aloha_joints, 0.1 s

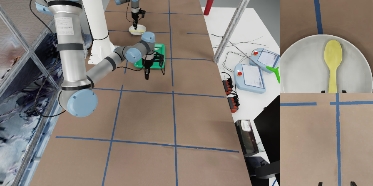R joints 44 -84 119 -91 119 57, 404 -371 160, 0 -1 -100, 0 -100 1, 47. L joints -18 -81 -119 -115 -103 -71, 239 389 52, 1 0 -100, -12 -99 0, 30. Camera 435 -1116 982, -7 58 -81, 100 9 -2
[-0.321, -1.417, -2.068, -2.002, -1.792, -1.243, 0.35, 0.772, -1.458, 2.080, -1.582, 2.068, 0.991, 0.53]

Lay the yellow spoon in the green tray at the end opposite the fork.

[-0.317, -1.429, -2.036, -2.023, -1.789, -1.246, 0.34, 0.772, -1.458, 2.080, -1.582, 2.068, 0.991, 0.53]
